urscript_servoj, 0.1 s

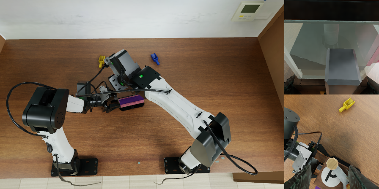R joints 42 93 85 -41 1 2, 330 51 245, 50 42 -76, 65 -76 0, 44. L joints -7 112 36 26 62 46, 320 67 41, 21 -91 -36, -97 -23 0, 64. Camera -46 -36 878, 43 -2 -90, -2 -100 2
servoj([0.7374, 1.6250, 1.4903, -0.7174, 0.0261, 0.0262]) # right
rq_move(136) # right
servoj([-0.1137, 1.9589, 0.6359, 0.4496, 1.0772, 0.8100]) # left
rq_move(81) # left

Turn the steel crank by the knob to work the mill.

servoj([0.7279, 1.6468, 1.4591, -0.6750, 0.0187, 0.0195]) # right
rq_move(134) # right
rq_move(191) # left
